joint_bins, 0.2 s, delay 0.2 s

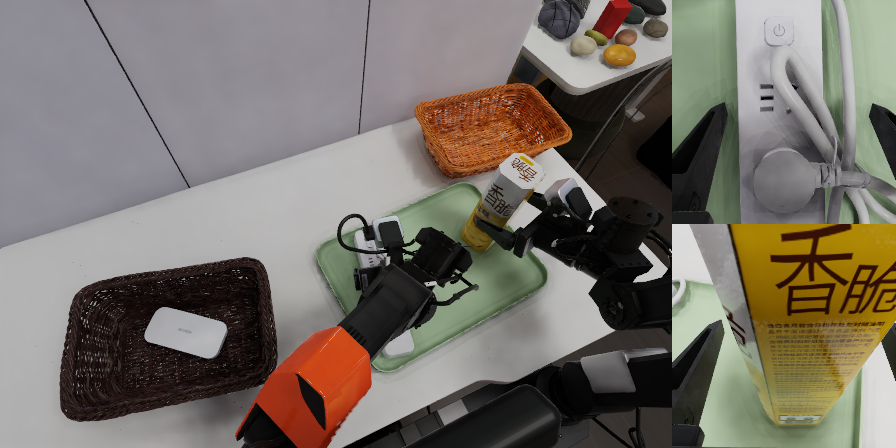R joints -20 83 -5 -60 35 -10, 303 -335 116, 92 27 -28, 28 -96 0, 94. L joints -65 142 -126 44 31 -44, 309 -122 33, 61 -16 -78, -21 -98 3, 89. Camera 80 68 666, 47 -20 -86, -39 -92 0

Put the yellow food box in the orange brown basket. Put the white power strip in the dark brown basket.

127 127 128 131 129 128 254 128 128 128 128 128 128 242
